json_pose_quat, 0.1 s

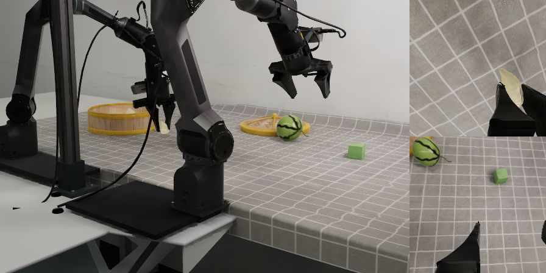R 324 -344 182, 57 -7 -82, -1 -100 8, 76. L 284 72 59, 11 -1 -99, 85 -51 10, 22. Camera -721 -872 336, 76 61 -22, 62 -78 0
{"right": {"position": [0.324, -0.344, 0.182], "rotation": [0.040, 0.954, 0.006, 0.297], "gripper": 0.076}, "left": {"position": [0.284, 0.072, 0.059], "rotation": [0.031, 0.868, 0.494, 0.044], "gripper": 0.022}}

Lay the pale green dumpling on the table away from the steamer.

{"right": {"position": [0.363, -0.355, 0.176], "rotation": [0.036, 0.967, 0.025, 0.249], "gripper": 0.074}, "left": {"position": [0.278, 0.051, 0.053], "rotation": [0.025, 0.889, 0.455, 0.041], "gripper": 0.017}}
